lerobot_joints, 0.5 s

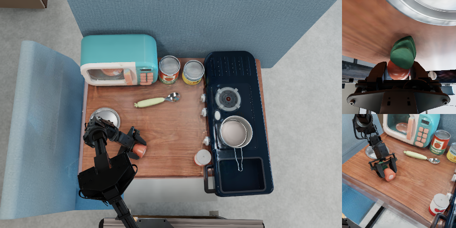R joints 27 39 10 -30 83 156, 273 48 25, -32 -73 -61, 92 -40 0, 37. Camera 147 3 911, 26 -6 -96, 2 -100 6
{"j1.pos": 27.0, "j2.pos": 38.7, "j3.pos": 9.9, "j4.pos": -29.7, "j5.pos": 83.0, "j6.pos": 156.4, "grip.pos": 71}

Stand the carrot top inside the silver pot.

{"j1.pos": 24.4, "j2.pos": 27.2, "j3.pos": 14.1, "j4.pos": -28.0, "j5.pos": 82.5, "j6.pos": 151.7, "grip.pos": 0}
